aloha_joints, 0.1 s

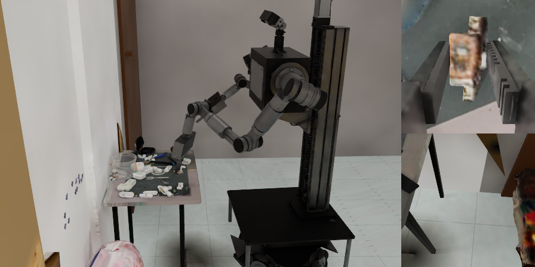R joints 64 -68 -68 -139 27 64 2, 310 -411 151, 79 -3 -62, 0 -100 4, 92. L joints -114 -117 140 -74 5 97 -30, 441 19 44, 22 -11 -97, -42 -91 1, 22. Camera 519 1773 860, -10 -93 -34, -99 10 0
[-1.986, -2.050, 2.447, -1.291, 0.079, 1.699, -0.520, 0.24, 1.109, -1.194, -1.183, -2.432, 0.480, 1.125, 0.035, 1.00]

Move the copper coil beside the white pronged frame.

[-1.950, -2.074, 2.486, -1.261, 0.108, 1.673, -0.556, 0.13, 1.109, -1.194, -1.183, -2.432, 0.480, 1.125, 0.035, 1.00]
